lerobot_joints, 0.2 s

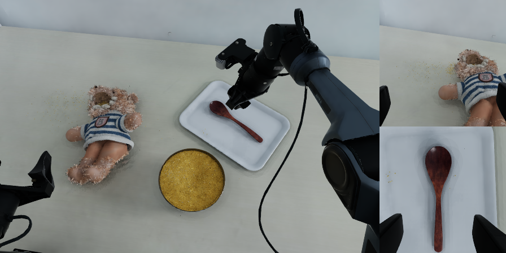R joints 24 123 -108 11 65 -36, 445 -89 129, 18 20 -96, 81 -58 3, 61. L joints 3 1 -1 12 18 -19, 181 326 187, 96 16 -23, 19 -98 11, 100. Camera 4 -25 677, 52 8 -85, 15 -99 0
{"right_j1.pos": 23.7, "right_j2.pos": 123.1, "right_j3.pos": -107.6, "right_j4.pos": 10.7, "right_j5.pos": 65.1, "right_j6.pos": -36.0, "right_grip.pos": 61, "left_j1.pos": 3.4, "left_j2.pos": 1.0, "left_j3.pos": -1.0, "left_j4.pos": 12.4, "left_j5.pos": 18.1, "left_j6.pos": -19.5, "left_grip.pos": 100}

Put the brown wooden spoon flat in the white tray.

{"right_j1.pos": 24.2, "right_j2.pos": 127.9, "right_j3.pos": -107.1, "right_j4.pos": 10.7, "right_j5.pos": 63.8, "right_j6.pos": -36.5, "right_grip.pos": 35, "left_j1.pos": 3.4, "left_j2.pos": 1.0, "left_j3.pos": -1.0, "left_j4.pos": 12.4, "left_j5.pos": 18.1, "left_j6.pos": -19.5, "left_grip.pos": 100}
